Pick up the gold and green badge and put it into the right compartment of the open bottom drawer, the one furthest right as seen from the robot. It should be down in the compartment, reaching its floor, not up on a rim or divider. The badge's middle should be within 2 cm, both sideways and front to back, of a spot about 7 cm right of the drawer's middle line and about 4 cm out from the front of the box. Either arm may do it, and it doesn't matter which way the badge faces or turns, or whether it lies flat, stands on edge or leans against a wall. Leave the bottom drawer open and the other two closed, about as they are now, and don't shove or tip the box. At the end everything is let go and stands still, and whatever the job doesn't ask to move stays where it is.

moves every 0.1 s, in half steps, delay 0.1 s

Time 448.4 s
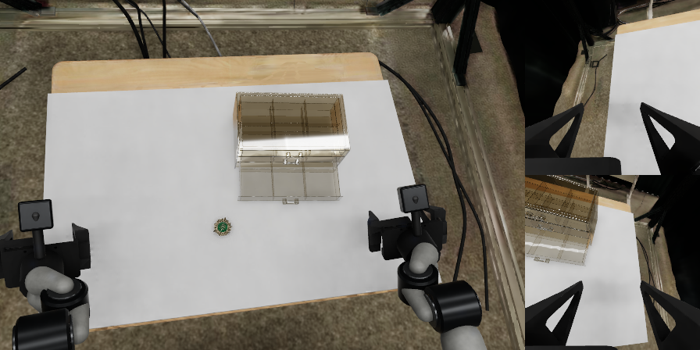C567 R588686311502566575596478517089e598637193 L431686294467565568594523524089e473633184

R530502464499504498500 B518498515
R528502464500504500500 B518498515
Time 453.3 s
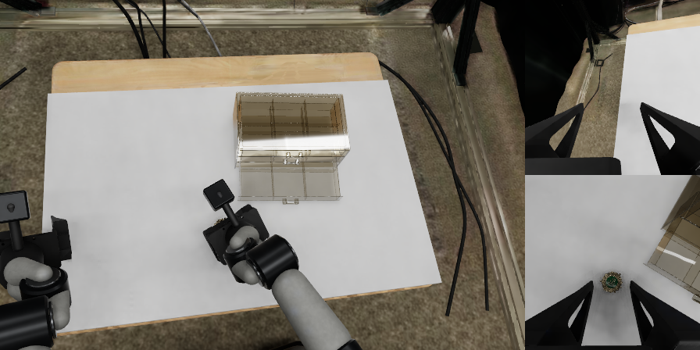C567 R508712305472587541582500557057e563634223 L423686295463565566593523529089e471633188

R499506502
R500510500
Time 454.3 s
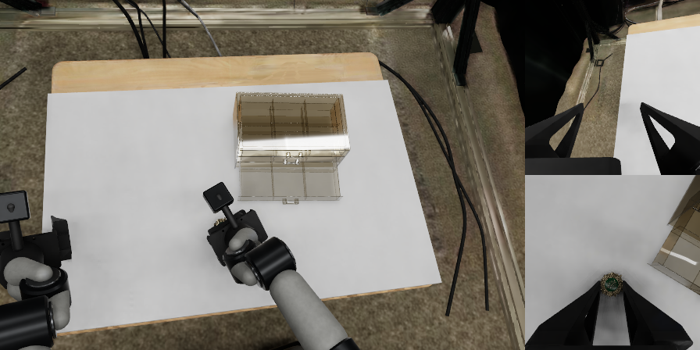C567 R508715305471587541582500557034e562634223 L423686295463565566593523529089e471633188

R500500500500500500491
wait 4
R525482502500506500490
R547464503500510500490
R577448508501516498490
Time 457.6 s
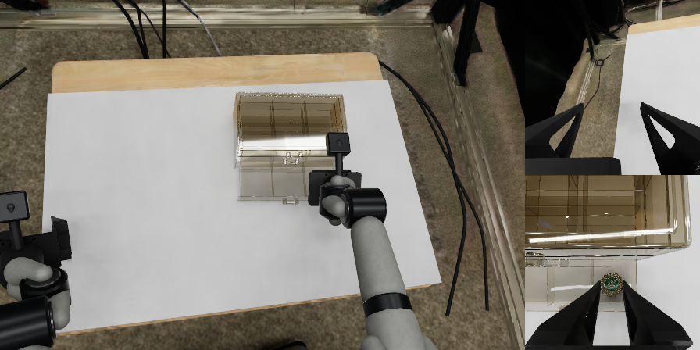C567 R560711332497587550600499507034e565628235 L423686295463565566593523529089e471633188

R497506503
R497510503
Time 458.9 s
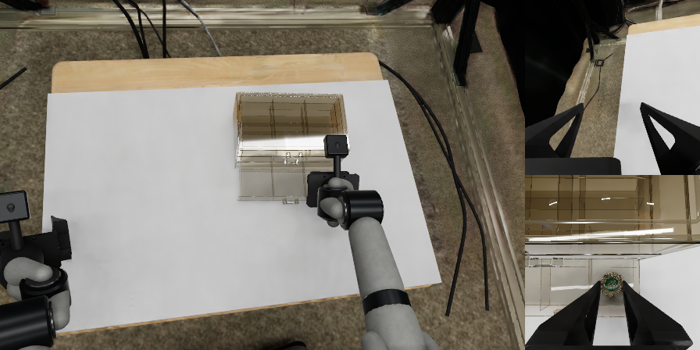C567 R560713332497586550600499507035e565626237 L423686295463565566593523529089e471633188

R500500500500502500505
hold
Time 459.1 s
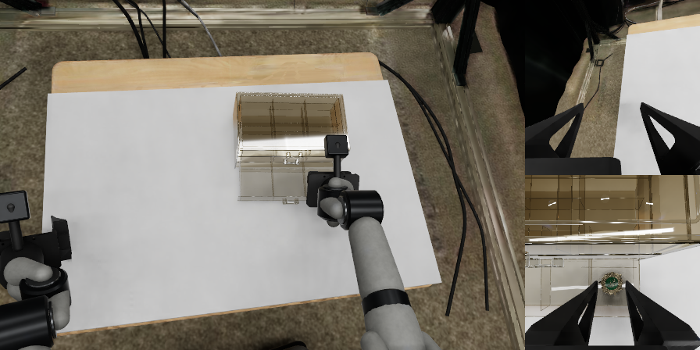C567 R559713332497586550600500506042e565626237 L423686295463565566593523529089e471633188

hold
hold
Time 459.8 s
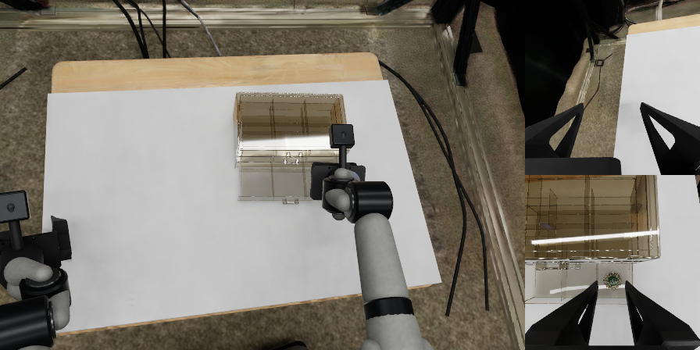C567 R559700333497586551600500506042e565630231 L423686295463565566593523529089e471633188

R510466457
R508490469
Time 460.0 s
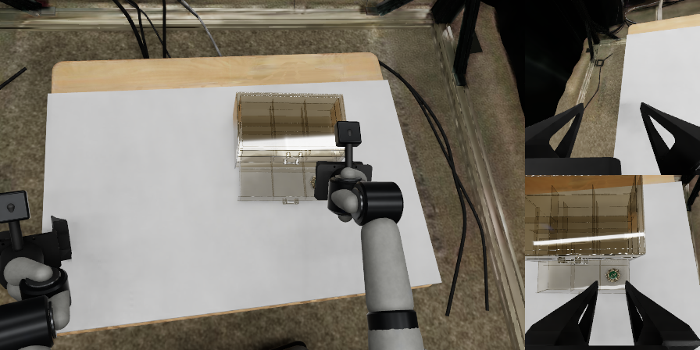C567 R560694328497586551600500506042e566634226 L423686295463565566593523529089e471633188

R502500486
R502502494
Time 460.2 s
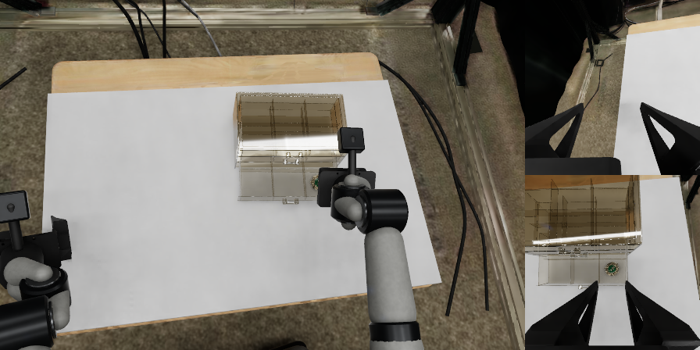C567 R560694327497586551600500506042e566635224 L423686295463565566593523529089e471633188

hold
hold
hold
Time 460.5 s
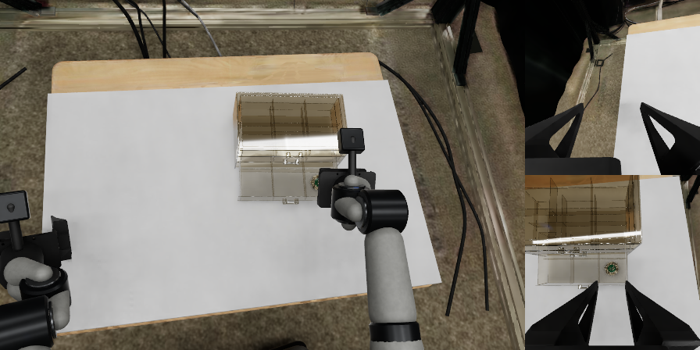C567 R560694327497586551600500506042e566635224 L423686295463565566593523529089e471633188

hold
hold
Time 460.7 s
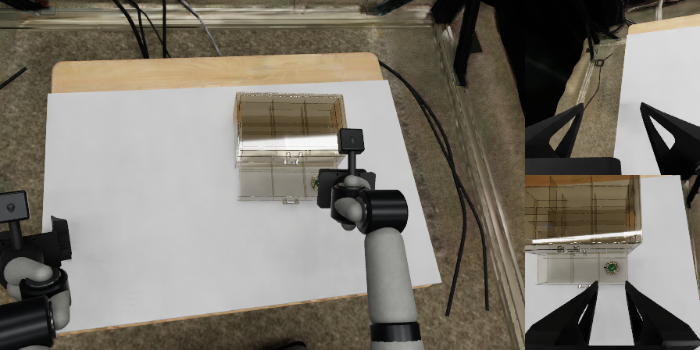C567 R560694326497586550600500506042e566635224 L423686295463565566593523529089e471633188

hold
hold
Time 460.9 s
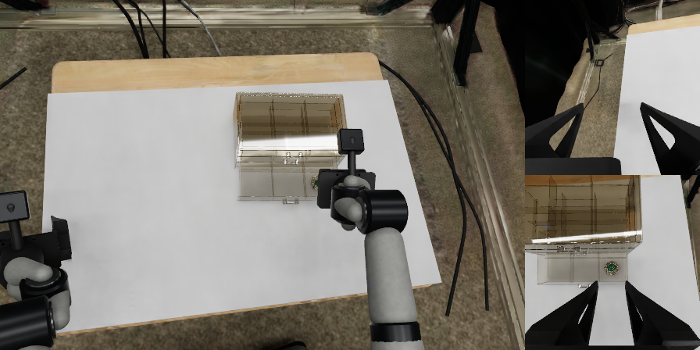C567 R560694326497586550600500506042e566635224 L423686295463565566593523529089e471633188

hold
hold
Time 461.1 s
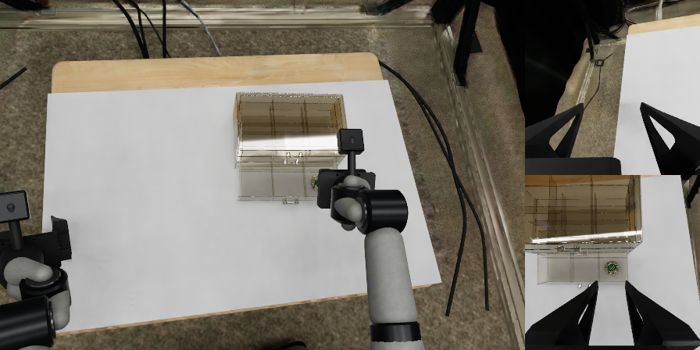C567 R560694326497586550600500506042e566635224 L423686295463565566593523529089e471633188

hold
hold
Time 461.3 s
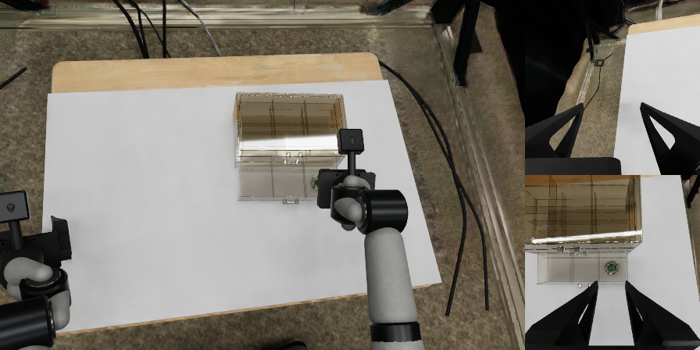C567 R560694326497586550600500506042e566635224 L423686295463565566593523529089e471633188

hold
hold
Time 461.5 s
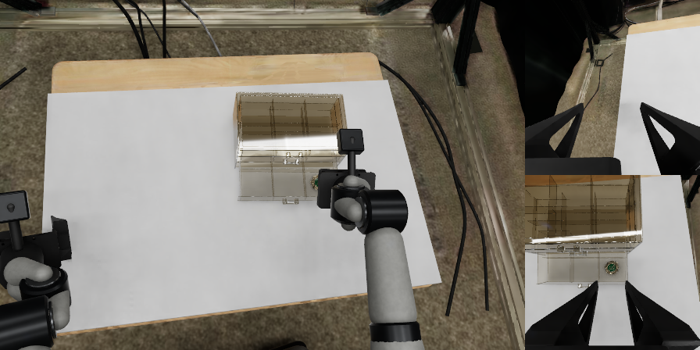C567 R560694326497586550600500506042e566635224 L423686295463565566593523529089e471633188

hold
hold
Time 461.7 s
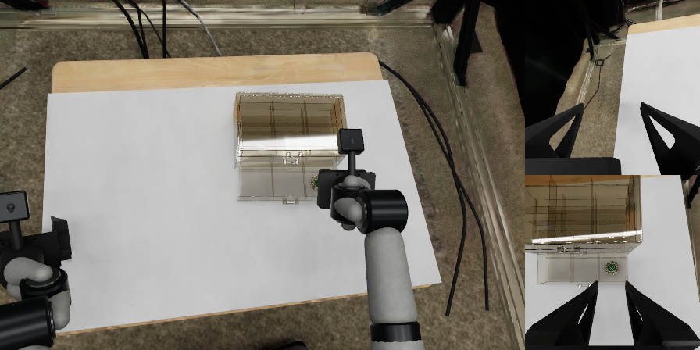C567 R560694326497586550600500506042e566635224 L423686295463565566593523529089e471633188

done
